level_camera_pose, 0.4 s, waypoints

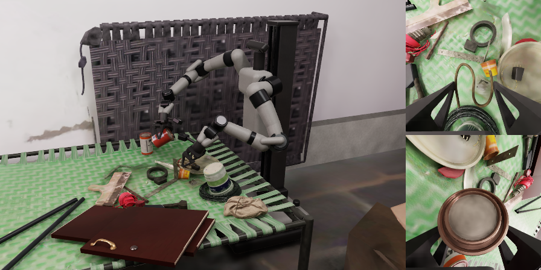R -220 699 1870, -3 89 -46, -37 -43 -82, 74. L -74 724 1604, -53 82 21, 43 4 90, 76. Camera 848, 0 34 94, 100 0 0
R445675718497589454463457418074 L482681651447582521543504590076

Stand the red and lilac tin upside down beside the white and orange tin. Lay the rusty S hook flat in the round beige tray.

R448676726501581442433457439058 L487681663463584541579505561065
